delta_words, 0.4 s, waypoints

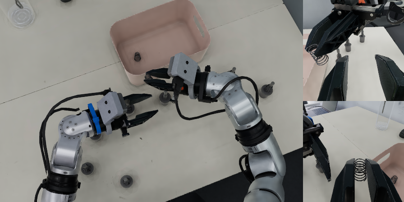R -3 774 307, -93 29 23, 24 1 97, 14. L -3 782 247, 93 13 35, 35 0 -94, 33. Camera 954, 0 95 31, 100 0 0

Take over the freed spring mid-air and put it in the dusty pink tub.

R left 8 down 30 away 72 tipnear 9 cw 27 tipright 15 close 14 L right 8 down 2 away 2 tipnear 2 ccw 4 tipleft 2 open 1
